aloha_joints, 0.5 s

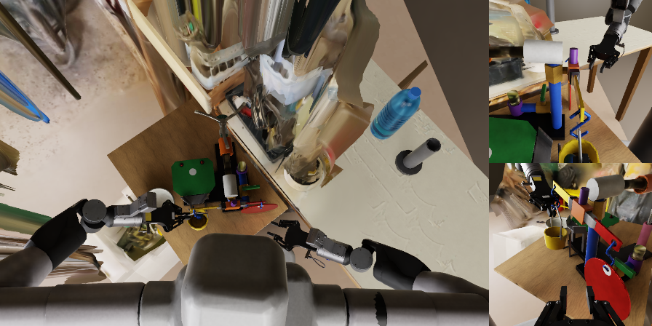R joints -8 82 -59 -119 31 -33 8, 203 -88 70, 33 91 -26, 94 -34 0, 24. L joints -71 93 118 -116 -45 -18 -41, 233 168 82, 10 -86 -50, -99 -16 6, 4. Camera 46 10 1223, 30 -1 -95, 3 -100 1
[-1.243, 1.621, 2.057, -2.024, -0.793, -0.314, -0.708, 0.05, -0.146, 1.437, -1.021, -2.080, 0.543, -0.576, 0.142, 0.34]

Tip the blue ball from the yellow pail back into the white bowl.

[-1.245, 1.712, 2.049, -2.097, -0.771, -0.314, -0.740, 0.00, -0.146, 1.437, -1.021, -2.080, 0.543, -0.576, 0.142, 0.35]
